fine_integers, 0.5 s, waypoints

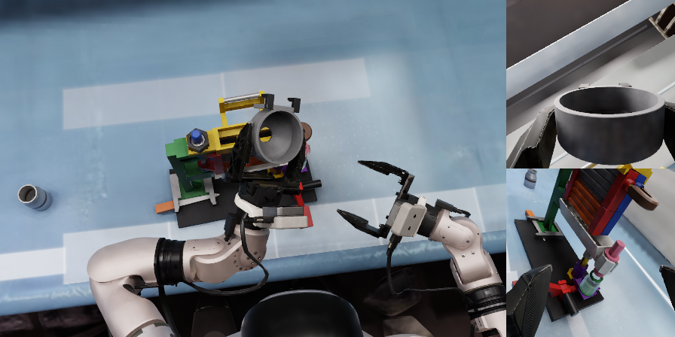R 259 -145 174, 54 83 -14, 78 -44 44, 82. L 309 -14 330, 79 -30 54, 1 -87 -50, 74. Camera 86 37 952, 28 -3 -96, -10 -100 0
25874,-14458,17424,-15985,-14184,-17996,8215,30876,-1357,32975,-12379,6756,-25448,7351

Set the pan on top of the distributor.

25731,-14195,17017,-16044,-14242,-17792,8260,32777,624,32755,-16201,2303,-25064,3329
